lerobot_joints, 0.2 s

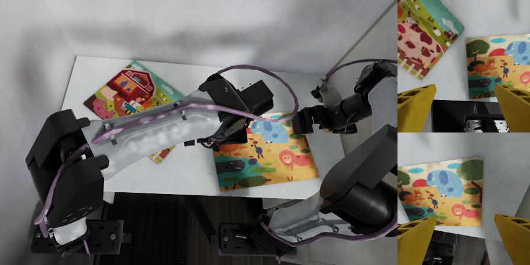R joints -32 99 79 -69 -9 -39, 282 -375 113, 10 13 -99, 12 -99 -12, 94. L joints -58 110 94 -64 -11 -63, 244 -94 123, 26 -4 -97, 10 -99 7, 94. Camera -8 -7 695, 41 -8 -91, 2 -100 10
{"right_j1.pos": -31.7, "right_j2.pos": 99.2, "right_j3.pos": 79.2, "right_j4.pos": -69.1, "right_j5.pos": -9.3, "right_j6.pos": -38.6, "right_grip.pos": 100, "left_j1.pos": -57.5, "left_j2.pos": 110.2, "left_j3.pos": 94.4, "left_j4.pos": -64.0, "left_j5.pos": -11.2, "left_j6.pos": -63.1, "left_grip.pos": 100}

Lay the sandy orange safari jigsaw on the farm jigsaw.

{"right_j1.pos": -32.9, "right_j2.pos": 103.9, "right_j3.pos": 74.2, "right_j4.pos": -61.0, "right_j5.pos": -9.3, "right_j6.pos": -41.8, "right_grip.pos": 100, "left_j1.pos": -60.4, "left_j2.pos": 118.6, "left_j3.pos": 95.6, "left_j4.pos": -56.4, "left_j5.pos": -11.2, "left_j6.pos": -69.2, "left_grip.pos": 100}
